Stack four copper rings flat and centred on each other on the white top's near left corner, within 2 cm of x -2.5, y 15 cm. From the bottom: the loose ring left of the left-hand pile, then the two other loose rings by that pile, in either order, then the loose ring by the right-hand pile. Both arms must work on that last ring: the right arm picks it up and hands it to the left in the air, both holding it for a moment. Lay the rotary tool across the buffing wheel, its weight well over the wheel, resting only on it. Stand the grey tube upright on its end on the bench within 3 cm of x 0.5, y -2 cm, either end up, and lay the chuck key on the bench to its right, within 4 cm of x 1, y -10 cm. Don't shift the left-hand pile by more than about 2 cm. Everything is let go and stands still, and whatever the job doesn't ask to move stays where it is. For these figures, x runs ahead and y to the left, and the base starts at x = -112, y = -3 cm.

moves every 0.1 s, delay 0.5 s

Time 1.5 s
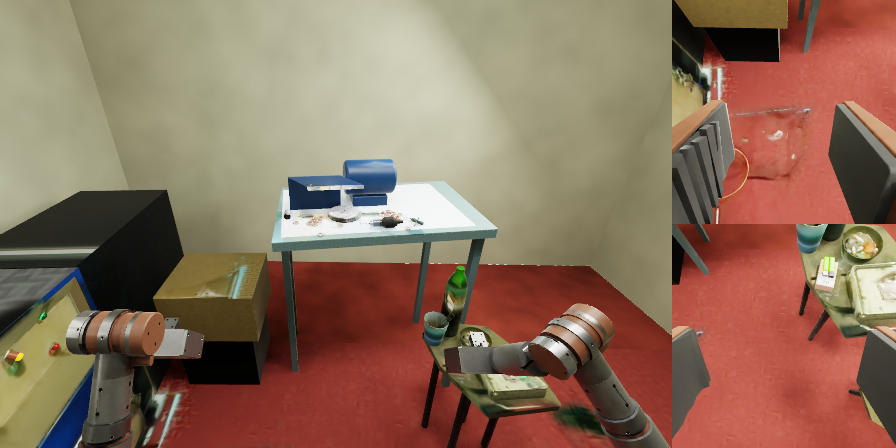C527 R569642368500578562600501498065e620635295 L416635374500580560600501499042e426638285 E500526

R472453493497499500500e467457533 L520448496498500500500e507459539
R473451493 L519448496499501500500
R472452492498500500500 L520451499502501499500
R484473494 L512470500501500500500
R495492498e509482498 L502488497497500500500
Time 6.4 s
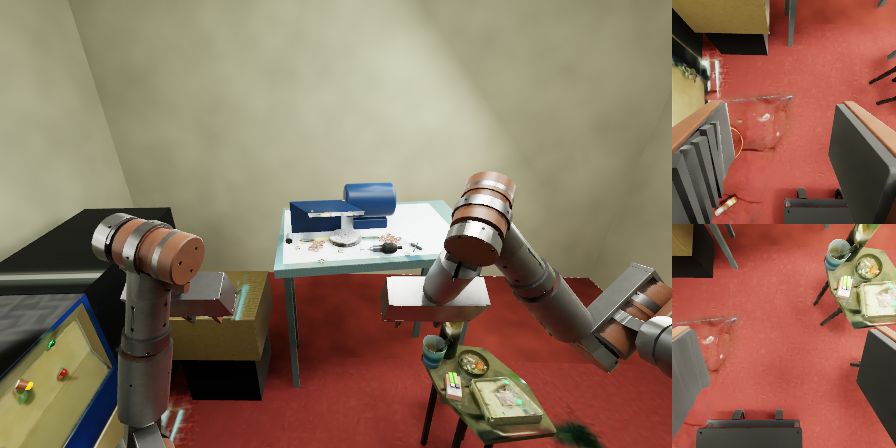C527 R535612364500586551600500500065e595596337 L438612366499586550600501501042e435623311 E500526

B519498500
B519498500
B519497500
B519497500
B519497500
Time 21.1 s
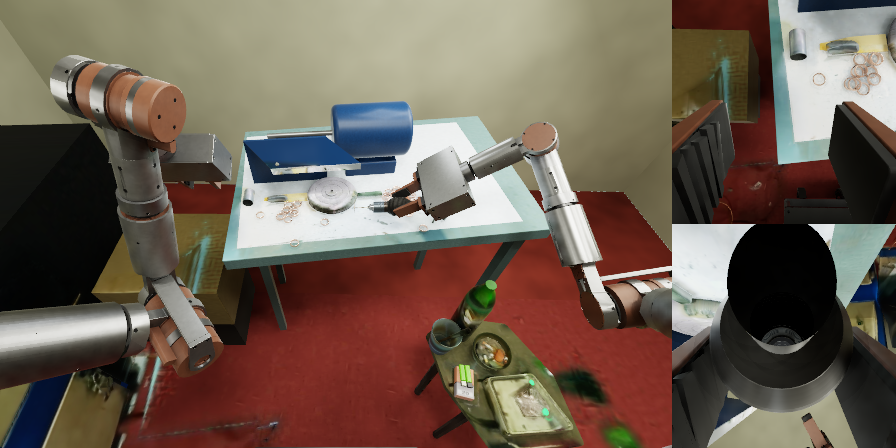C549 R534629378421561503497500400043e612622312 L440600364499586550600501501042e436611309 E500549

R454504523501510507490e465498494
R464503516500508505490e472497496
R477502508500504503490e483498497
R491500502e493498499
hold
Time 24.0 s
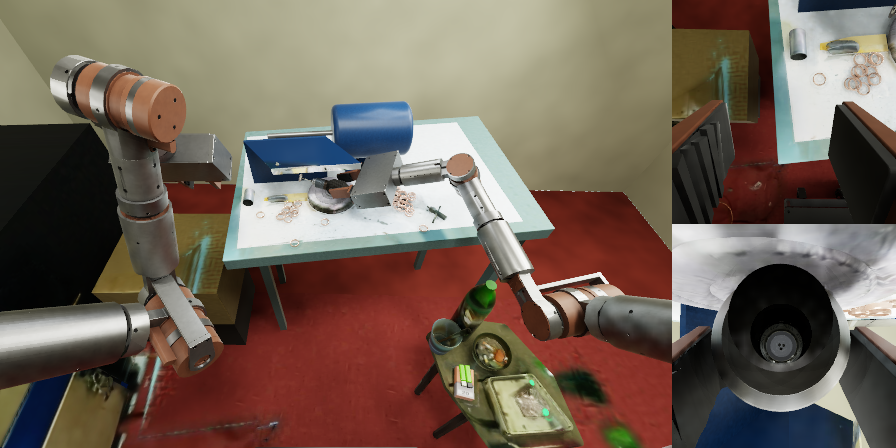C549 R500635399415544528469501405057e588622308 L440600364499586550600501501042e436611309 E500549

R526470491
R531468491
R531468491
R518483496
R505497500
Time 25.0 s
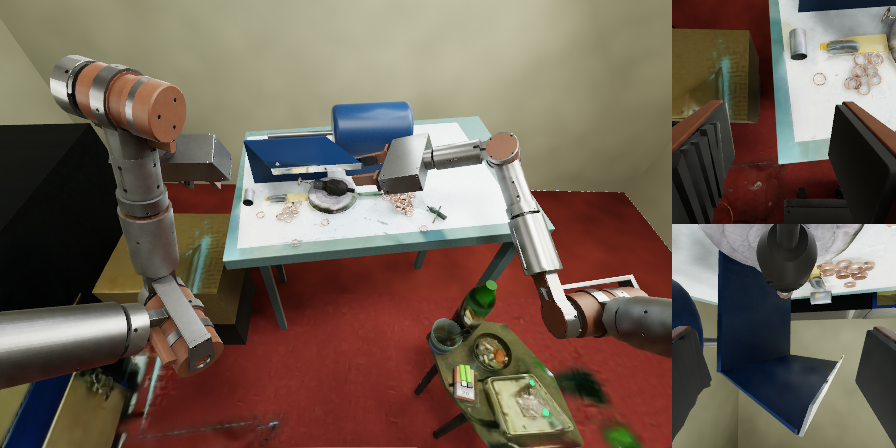C549 R514620396415543529468501405065e597624309 L440600364499586550600501501042e436611309 E500549

R506506497497498492500e499492508
R516513495494498484500e498486515
R526513495491499479500e498480520
R536510496489501476500e497476522
R543505497489505476500e497474522
R543499497490507479500e499476519
R537496497491506483500e499479515
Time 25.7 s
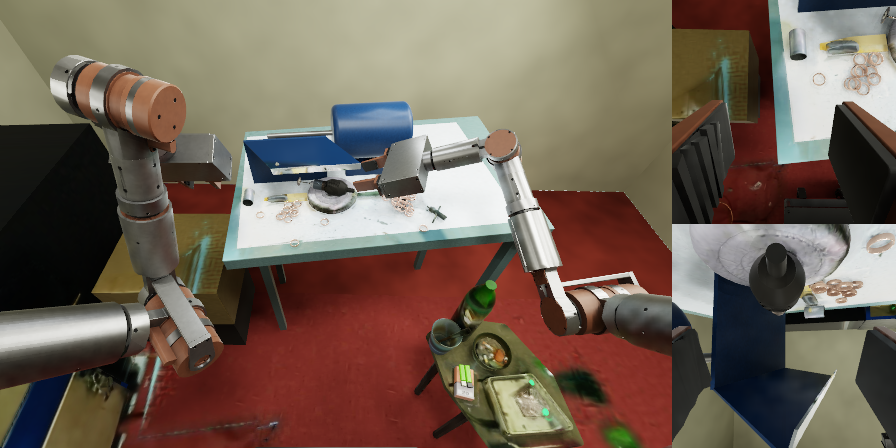C549 R516623394419552525470499405065e596622311 L440600364499586550600501501042e436611309 E500549

R523494499495504490500e498486510
R508496500498502496500e499494504
hold
hold
hold
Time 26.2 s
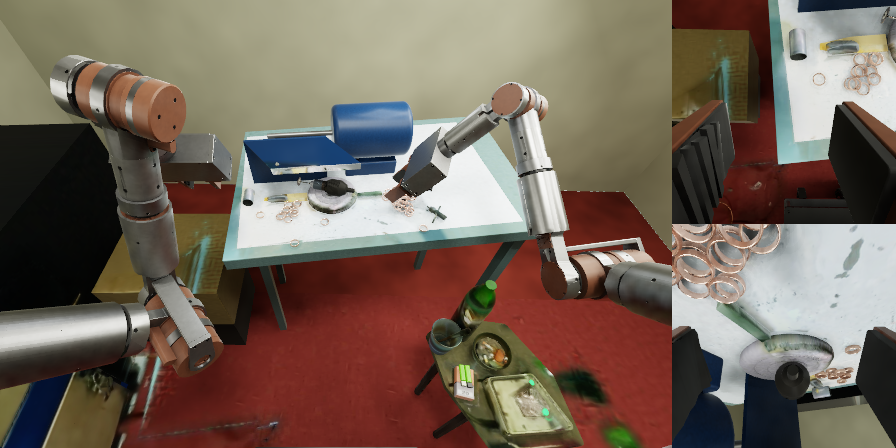C549 R536629390449585514463493407065e595611320 L440600364499586550600501501042e436611309 E500549

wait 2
R504503499499502498500e499500500
R514512496496505492500e498499500
R526520492492508485500e496496501
R535522488489511480500e494495502
R540520485488513478500e493494502
R541515483489514478500e493495502
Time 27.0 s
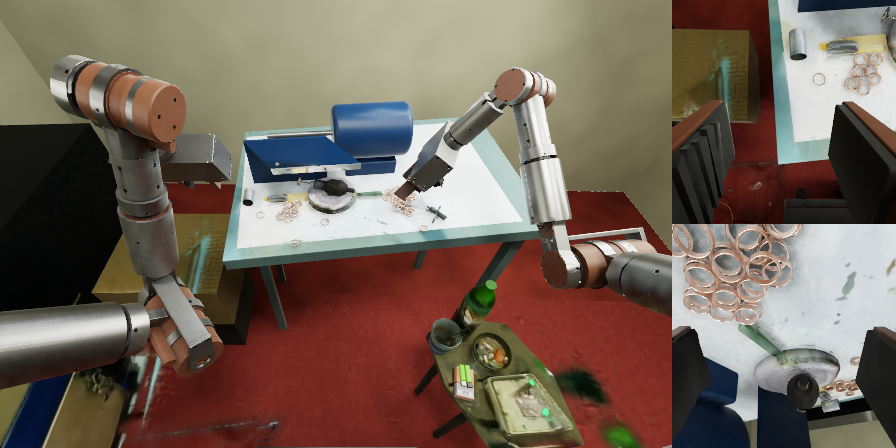C549 R541628390455589513459493409065e595608323 L440600364499586550600501501042e436611309 E500549

R538508482491514480500e494496501
R529503485493512484500e495496501
R516500492496507490500e496496501
R505499497499502497500e498498501
hold
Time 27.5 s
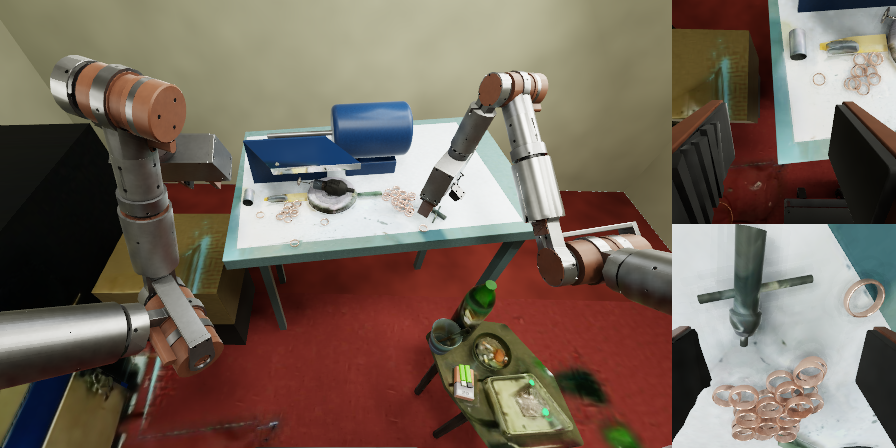C549 R559639384489599501439494421065e593607323 L440600364499586550600501501042e436611309 E500549

hold
hold
hold
R500500500500500500468
R500502500500500500468
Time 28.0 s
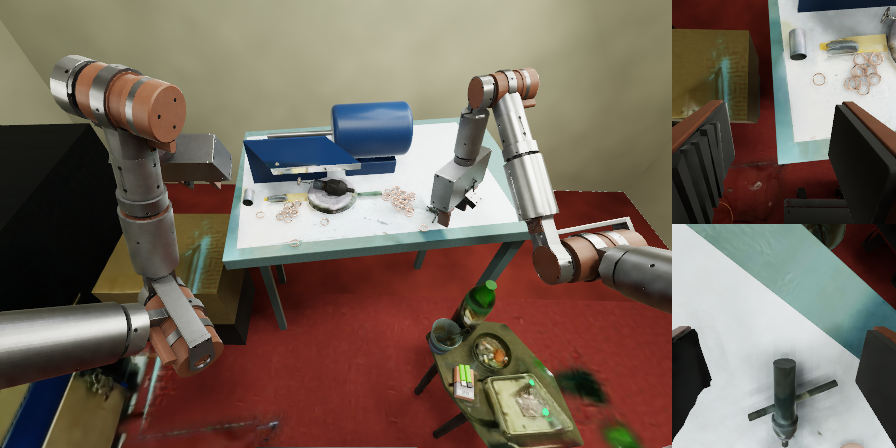C549 R569640379509599492428501431065e591605323 L440600364499586550600501501042e436611309 E500549

R500502500500500500488
R499503500
R499503500
R499502500
hold
R500502500
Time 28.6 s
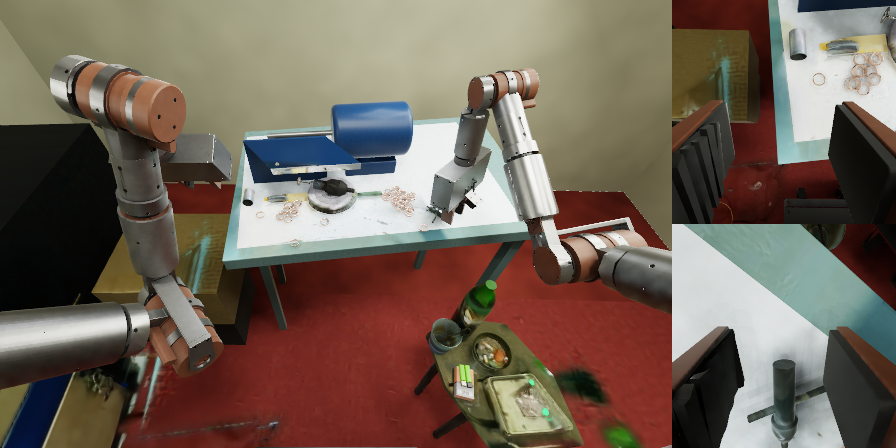C549 R569640379509599492428501431035e591606323 L440600364499586550600501501042e436611309 E500549

R500503500
R500503500e494501498
R500502500e494501498
R499502499
R500502500
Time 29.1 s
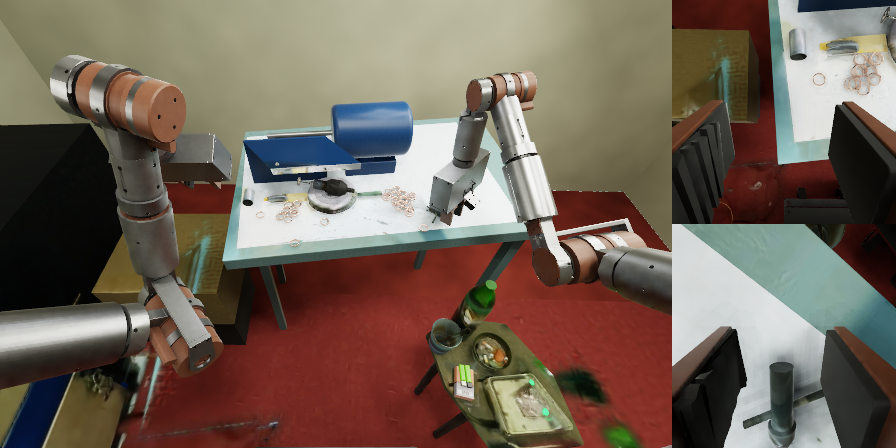C549 R569642379509599492428501431033e590606323 L440600364499586550600501501042e436611309 E500549

R500503500
R500503500
R500502499
R500502499
R500503500
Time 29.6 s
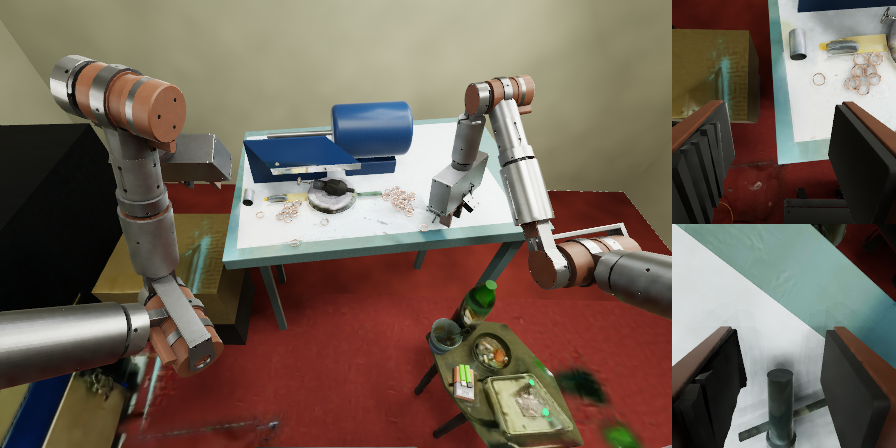C549 R569643379509599492428501431033e589607322 L440600364499586550600501501042e436611309 E500549

R500502500
R500502500
R500503500
R500500500
R500500500
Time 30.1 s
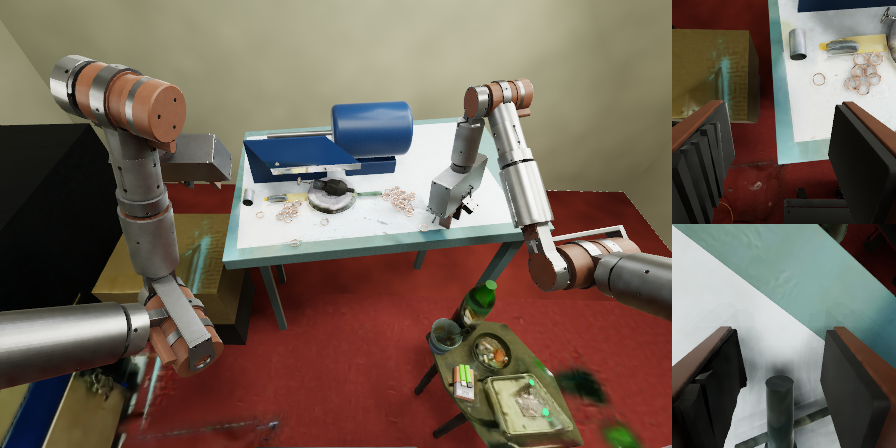C549 R569645379509599492428501431033e589608321 L440600364499586550600501501042e436611309 E500549

R500500499
R500498499
hold
R500500500500500500467
R500500500500500500467
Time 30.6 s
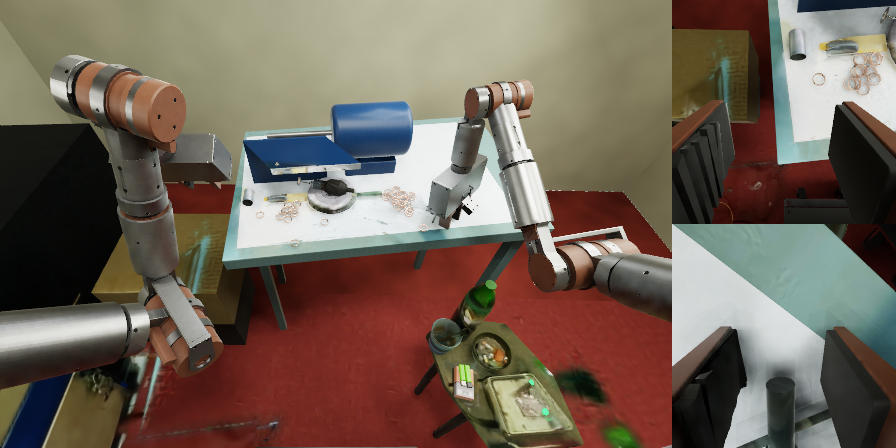C549 R569645379508599492428500431033e589608321 L440600364499586550600501501042e436611309 E500549

R500500500500500500488
R500500500500500500488
R500500500500500500488
R500477500
R500454500
R500470503
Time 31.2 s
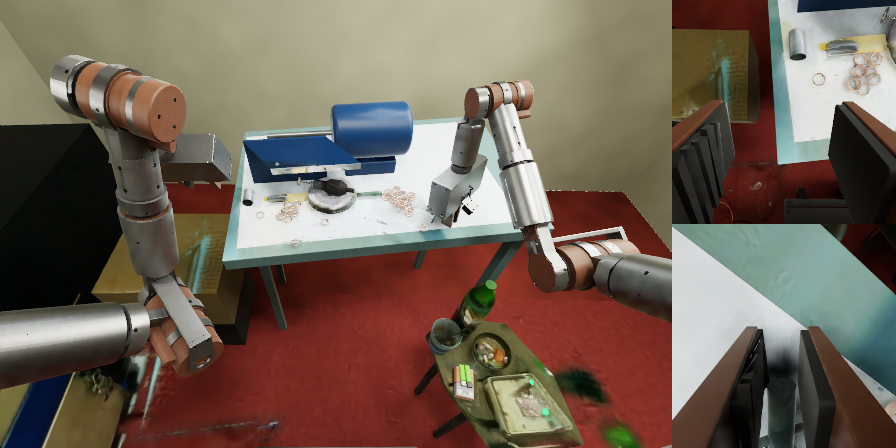C549 R569645378509599492428500431014e589608322 L440600364499586550600501501042e436611309 E500549

R500493502
R500500500
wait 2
R488501501500495500490e495497500
R460504502500483501490e484490501
R430509500500472501490e472482501
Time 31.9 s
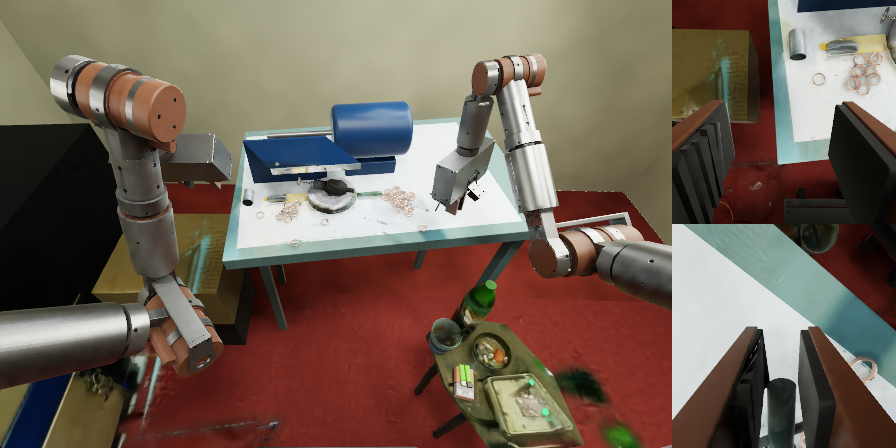C549 R569634378508599492428500431014e588602325 L440600364499586550600501501042e436611309 E500549

R416512494500467500490e465475500
R420512488500467499490e465474499
R436510487500473499490e471476498
R463506491500484499490e482484498
R487501496500495499490e493493499
R498499499
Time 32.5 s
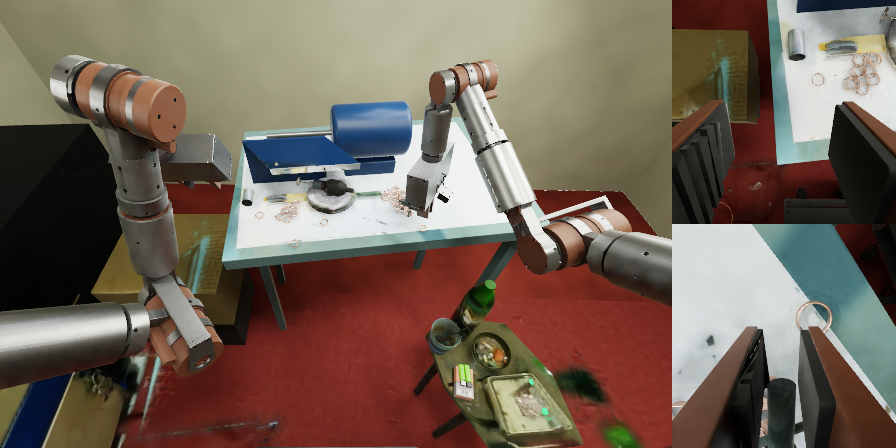C549 R548638379510599495452500412013e581598325 L440600364499586550600501501042e436611308 E500549

hold
hold
hold
R500503500
R500506500
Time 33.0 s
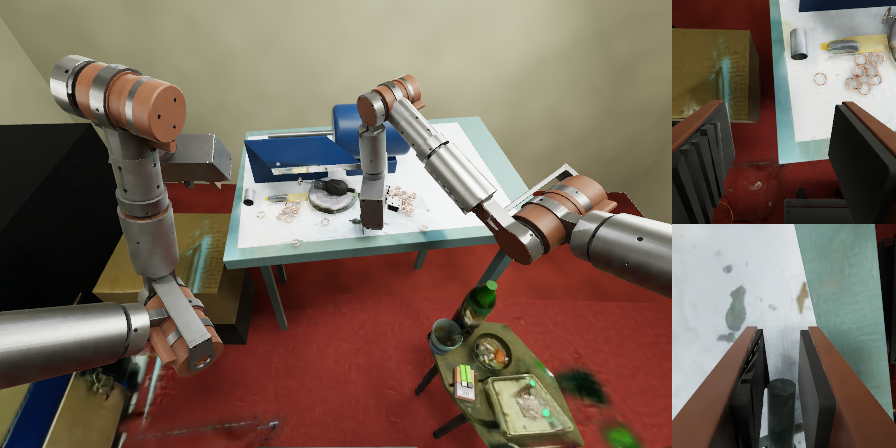C549 R525642374513599498484500401013e570590324 L440600364499586550600501501042e436611309 E500549

R500507500
R500507500
R500503500500500500518
R500500500500500500518
R500500500500500500507
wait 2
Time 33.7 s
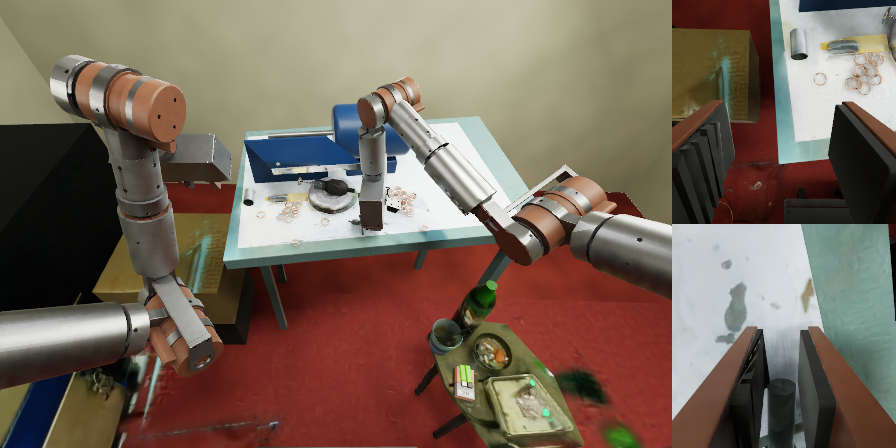C549 R525644374513599499484501401013e570590324 L440600364499586550600501501042e436611309 E500549

hold
R502478499
R505458498
R515456497501500500509
R526462493501500500509
R530465492
R531465491e529495512
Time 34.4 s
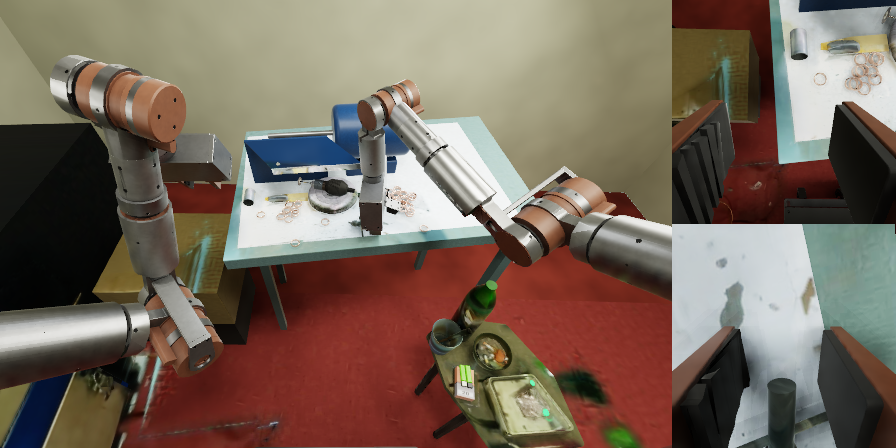C549 R525644374513599498484500401031e570590324 L440600364499586550600501501042e436611309 E500549

R532465491e530491513
R533465491
R518480496
R504496501
hold
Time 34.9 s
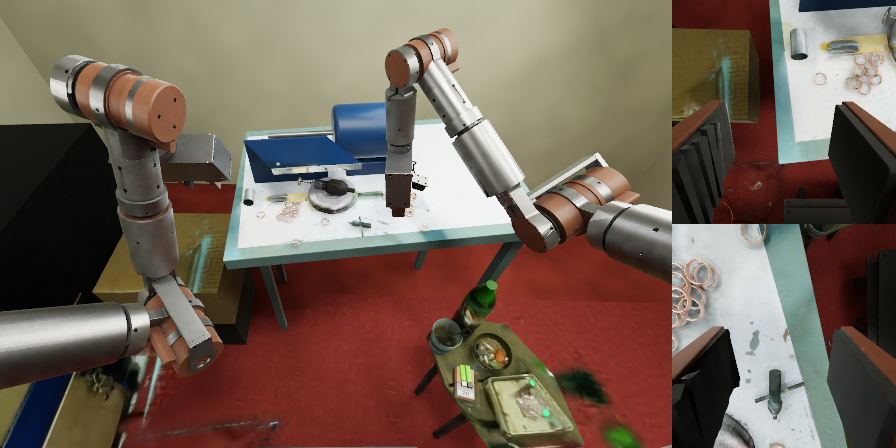C550 R536622370513599499484501401039e578588328 L440600364499586550600501501042e436611309 E500549

hold
hold
L501500502500502500500e498500501
L504503509500506503500e494500503
L508508516499511507500e489501506
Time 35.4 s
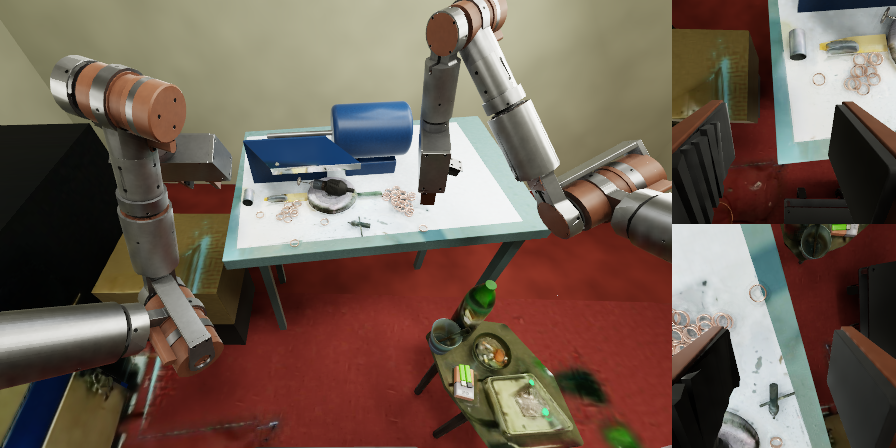C550 R546611367513599499483501401039e587585332 L440600364499586550600501501042e436611309 E500549

L512513521497516509500e484501508
L515519525496519509500e480501510
L515526525495521509500e476502511
L515534523493523509500e473502511
L513540520491522507500e472501511
L509543515489520505500e472499511
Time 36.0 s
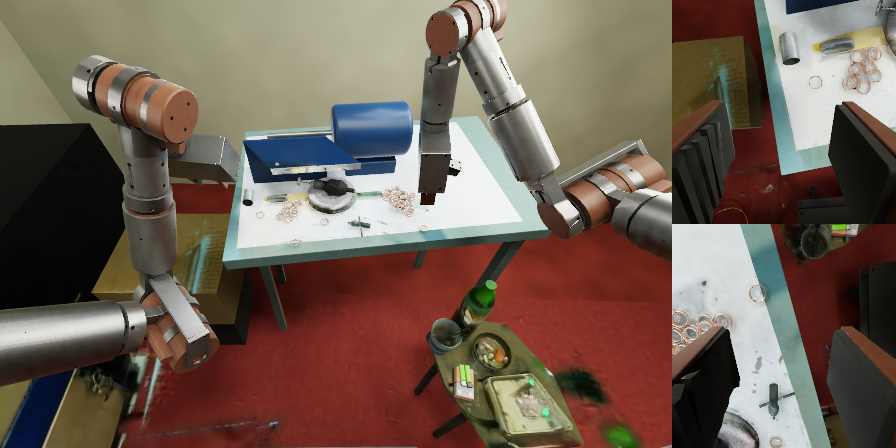C550 R546611367513599499483501401039e587585332 L443603369500587549599507487042e432612310 E500549

L506543510488518503500e472498510
L503541506489516500500e474498509
L500536503490513499500e476498507
L498530500491509498500e481497506
L497521499493506498500e486498504
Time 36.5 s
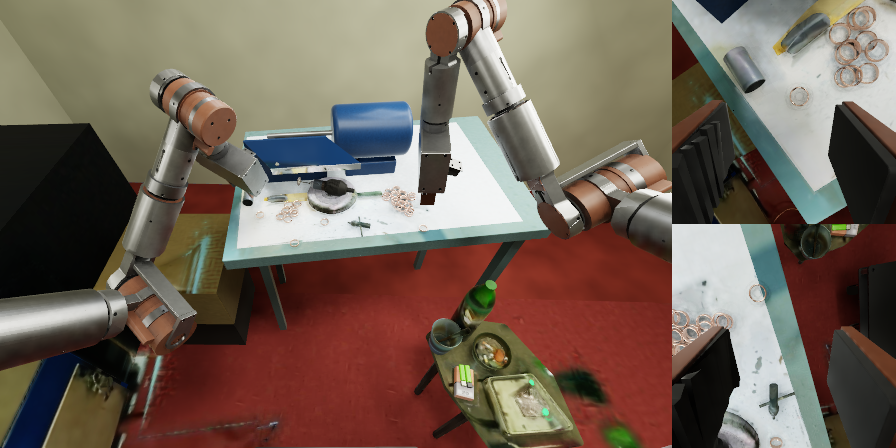C549 R546611367513599499483501401039e587585332 L452621381506593536583516446042e419613316 E500549

L497511500496503499500e493498503
L499504500e498498501
hold
hold
hold
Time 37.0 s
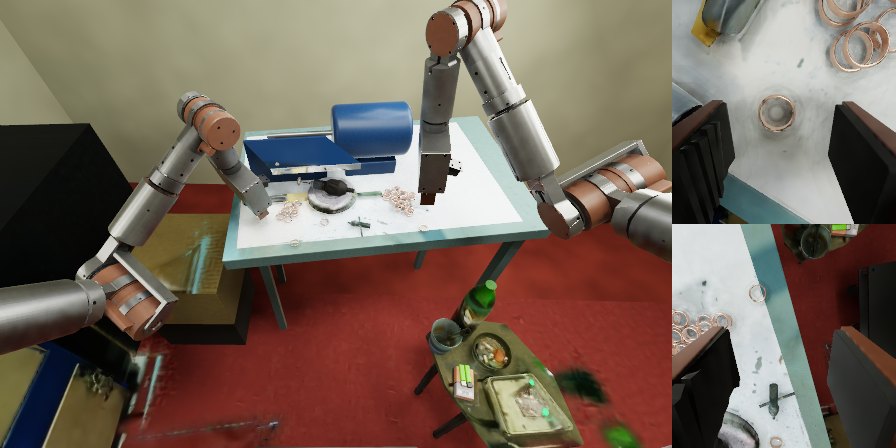C549 R546611367513599499483501401039e587585332 L454640383514598515566502425042e407612320 E500549

hold
L500500501
L500502502
L500502502
L500502501
L501502501
L501502501
L500502501
L500502501
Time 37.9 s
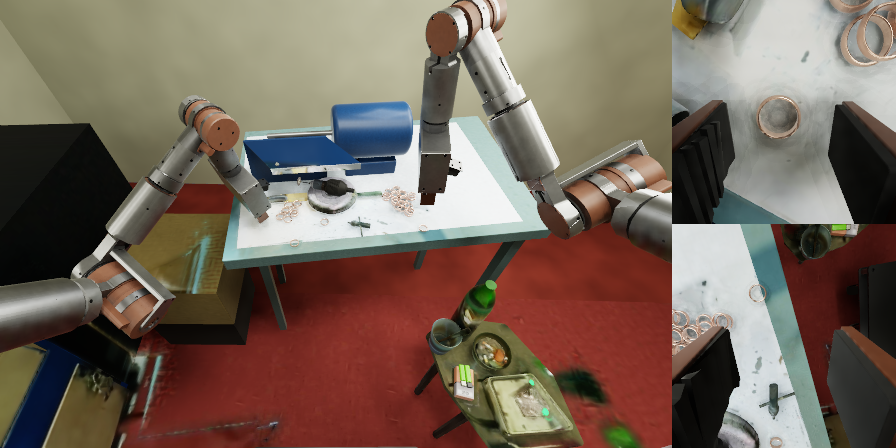C549 R546611367513599499483501401039e587585332 L453643384515598513564500424041e406612320 E500549

L501503501e495497503
L500502501e495497503
L498502501
L500502500
L500502500
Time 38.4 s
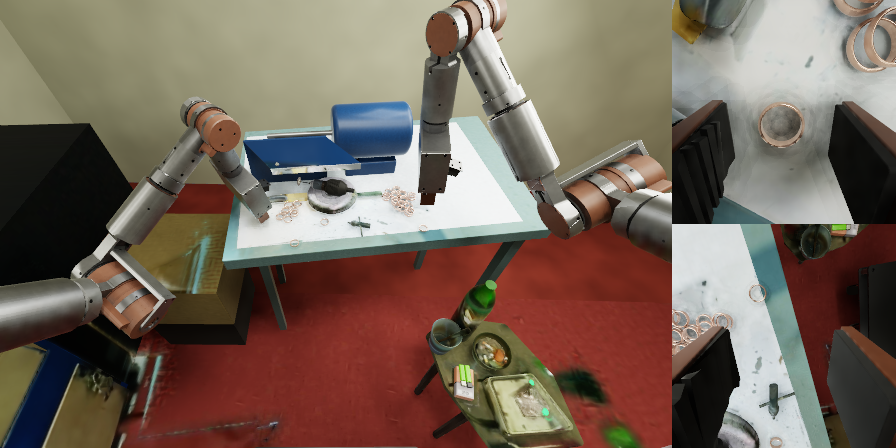C550 R546611367513599499483501401039e587585332 L454644384515598513564500424041e405612320 E500549

L500503500
hold
L500501500
hold
hold
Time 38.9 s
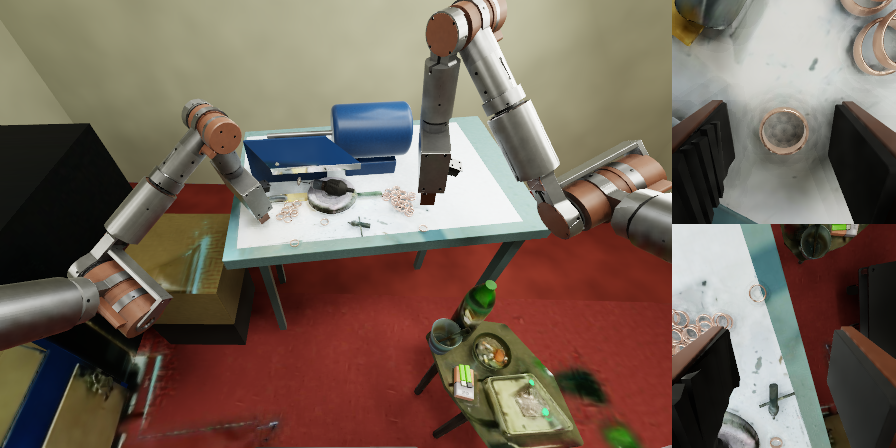C550 R546611367513599499483501401039e587585332 L454645385515598513564500423041e404611321 E500549

L500499500
L500498499
hold
L500500500500500500460
L500500500500500500460
L500500500500500500481
L500499500500500500481
L500499500500500500481
L494481496
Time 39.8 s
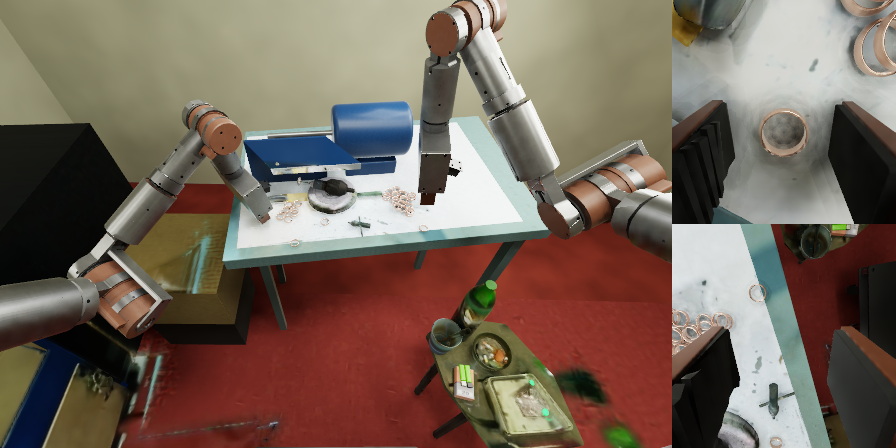C550 R546611367513599499483501401039e587585332 L454645385515598513564500423031e404612321 E500549

L489463490
L493476495
L499494501
hold
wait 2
L501506487500510500490e491506496
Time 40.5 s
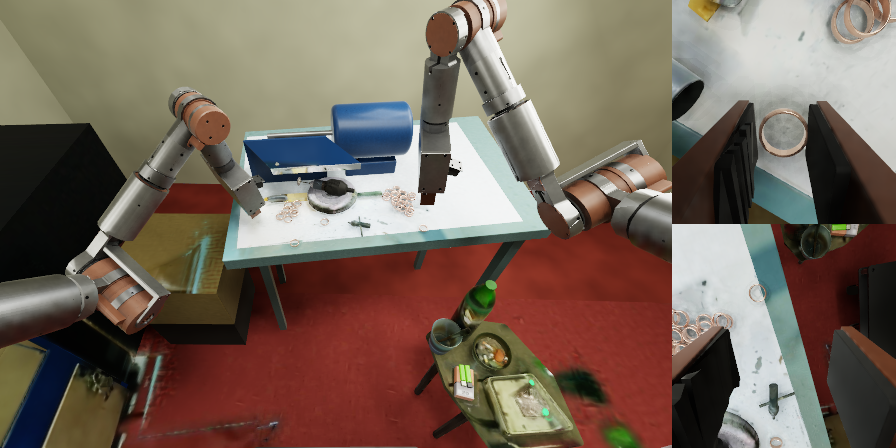C550 R546611367513599499483501401039e587585332 L451637382514598513564500423021e403611321 E500549

L505519460500529500490e475518489
L504523454500532501490e473519487
L499513477499514501490e487509493
L499503495
hold
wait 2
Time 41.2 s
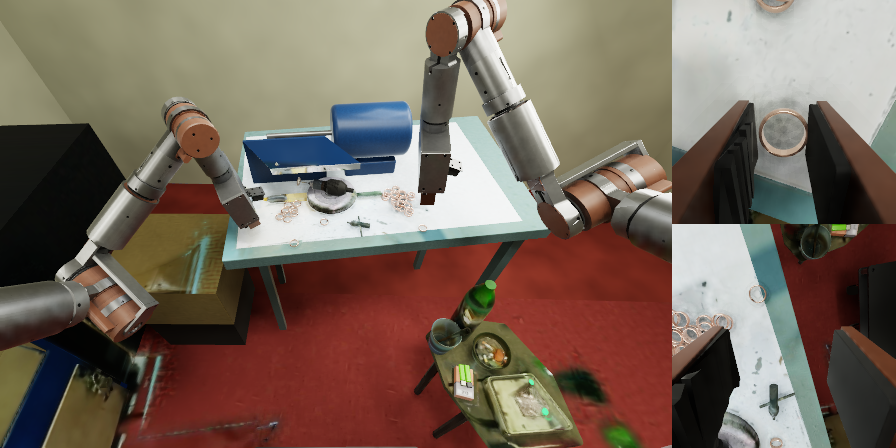C550 R546611367513599499483501401039e587585332 L452641372518598509541501409021e398613320 E500549

L500501500
L500502500
L500503500
L500503500
L500503500
L500503500
L500503500
L499503500
L499503500
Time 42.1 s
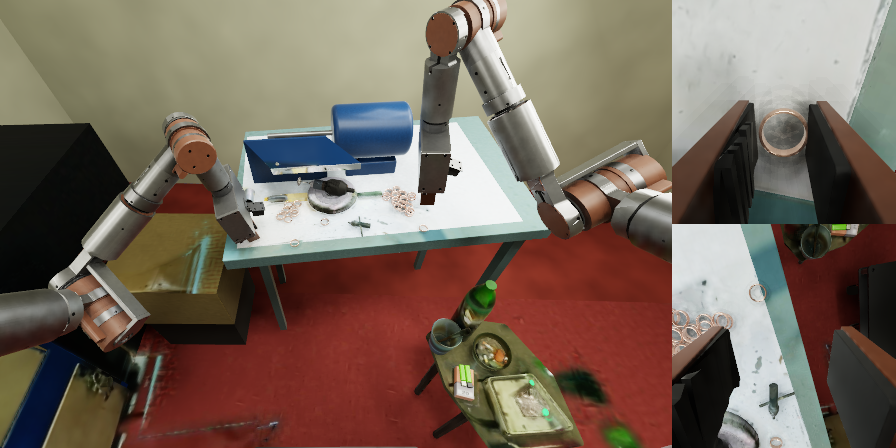C550 R546611367513599499483501401039e587585332 L453644368518598507534500406021e395616318 E500549

L500503500
L500500500
L500500500
L500500499
hold
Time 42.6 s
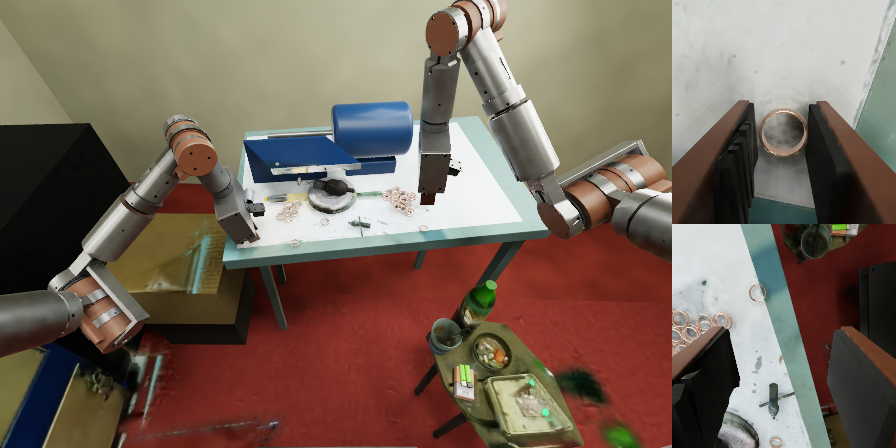C550 R546611367513599499483501401039e587585332 L453645368518598507535500406021e395616317 E500549

hold
L500500500500500500521
L500500500500500500521
L500500500500500500511
L500500500 B500500500
L500500500
L499502501
hold
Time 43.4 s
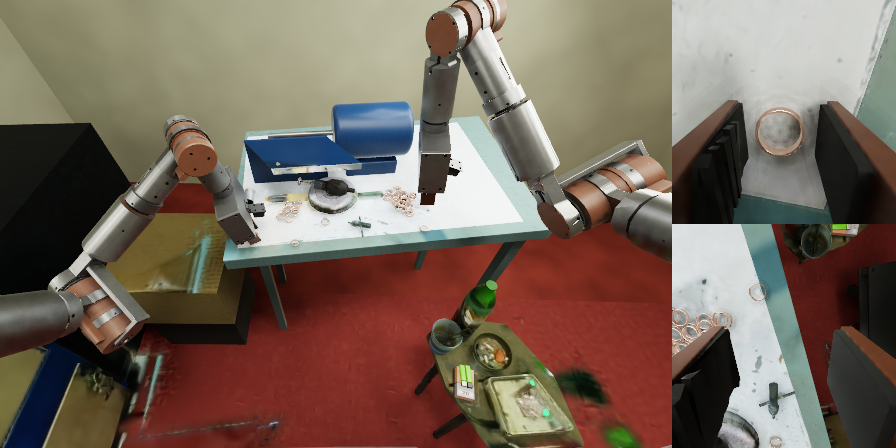C550 R546611367513599499483501401039e587585332 L453645368518598507534500406035e395617317 E500549

hold
L500480500
L500460500
L502473502
L502493501
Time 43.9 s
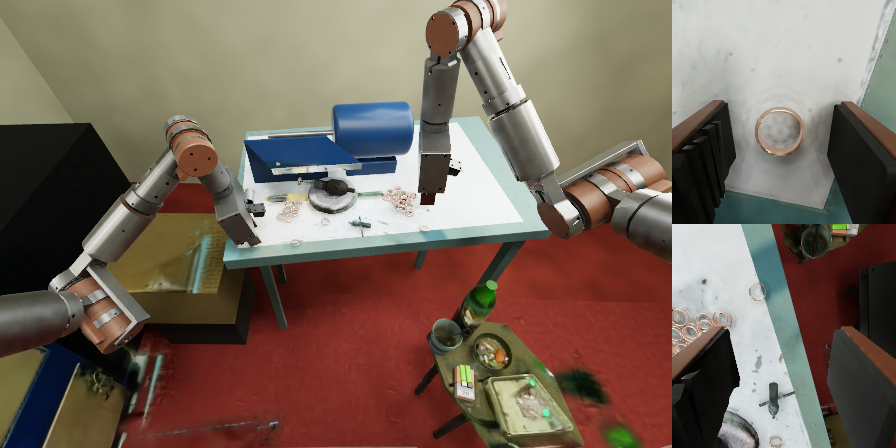C550 R546611367513599499483501401039e587585332 L453645368518598507534500406041e395616318 E500549

hold
hold
hold
L507501499500499500500e502499501
L526505496500495500500e509496503
L545510492500491500500e516493505
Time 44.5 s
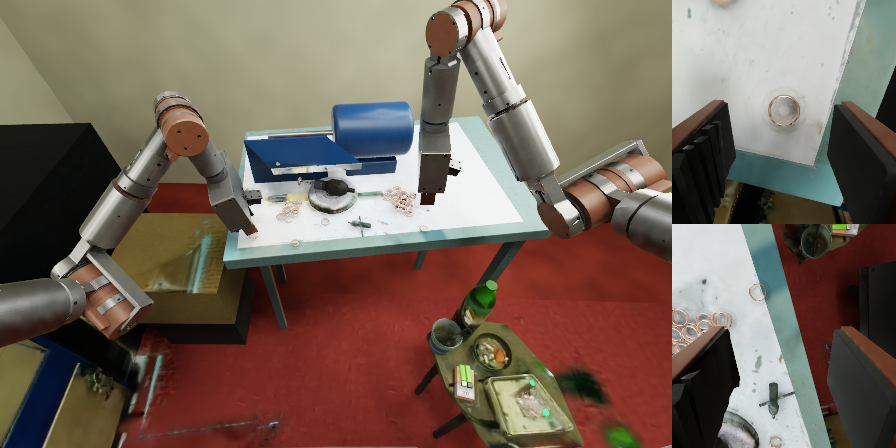C550 R546611367513599499483501401039e587585332 L453635368518598507534501406041e398612321 E500549

L552513488500490501500e520491505
L546512487500492501500e519491504
L529508490500495500500e512495502
L511503496e504498501
hold
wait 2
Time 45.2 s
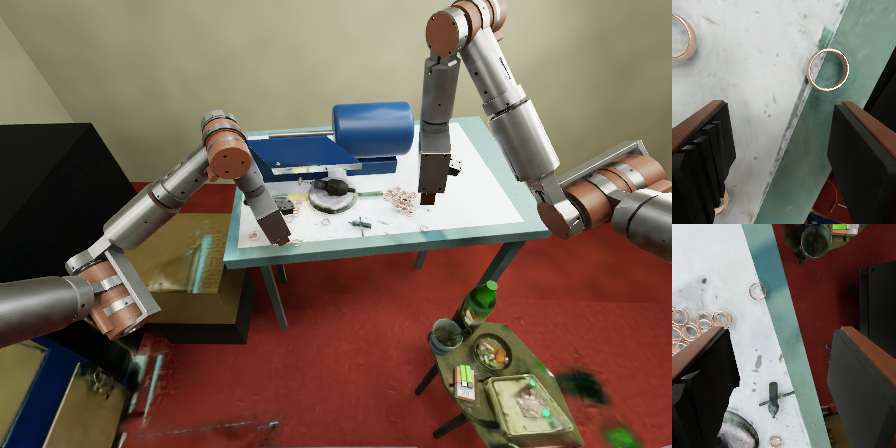C550 R546611367513599499483501401039e587585332 L472641364517598509547500412041e403610322 E500549

hold
L501505501
L502509502
L501507501
L500504500
L500503500
L500501500500501500460
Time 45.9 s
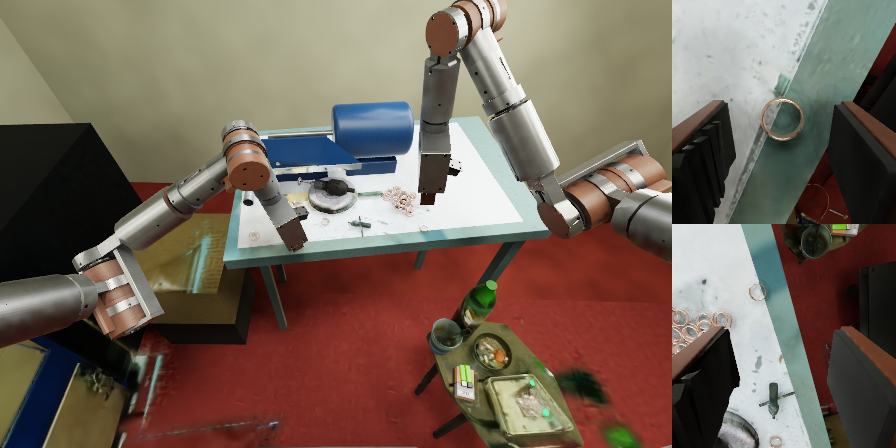C550 R546611367513599499483501401039e587585332 L477643363517598509550500414041e406609323 E500549

L499500500500500500460
L500500500500500500481
L500500499500500500481
L500499499500500500481
L500480500
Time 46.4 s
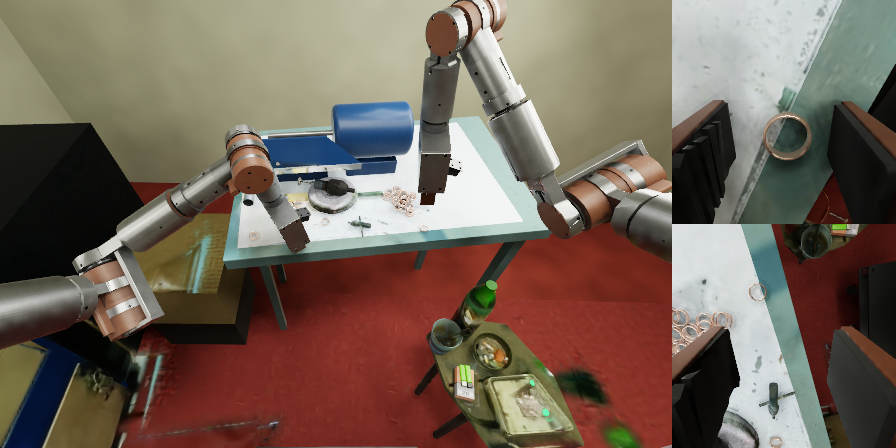C550 R546611367513599499483501401039e587585332 L478645363517598510550500414031e406609323 E500549

L500460500
L501472501
L501493501
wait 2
L475503508500492500490e484506498
L428508519500478500490e453518492
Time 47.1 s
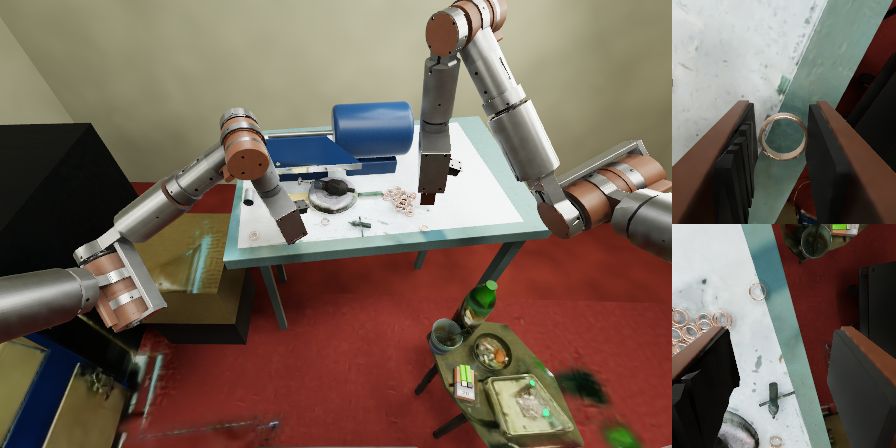C550 R546611367513599499483501401039e587585332 L477636363516598510550500413021e407606325 E500549

L419509519500476501490e448518490
L459505509500489501490e474508494
L492500501
hold
hold
hold
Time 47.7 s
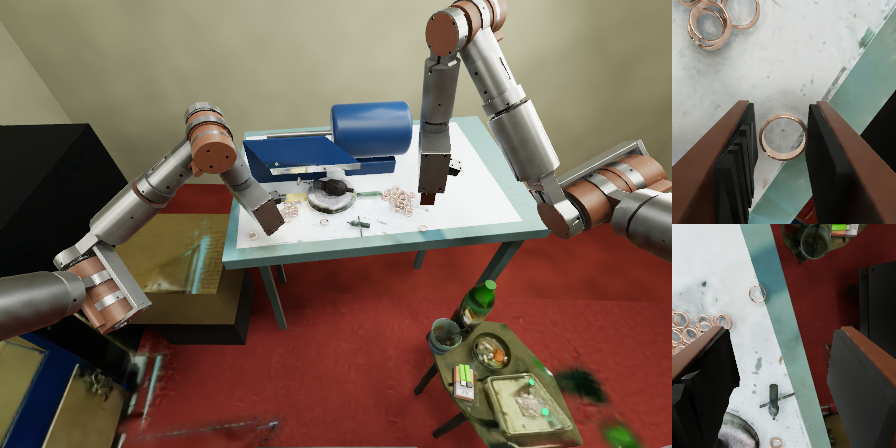C550 R546611367513599499483501401039e587585332 L459637368514598513566500425021e398609324 E500549

L501501500
L502502499
L501502499
L500502499
L500503499
L500503500
L500503500
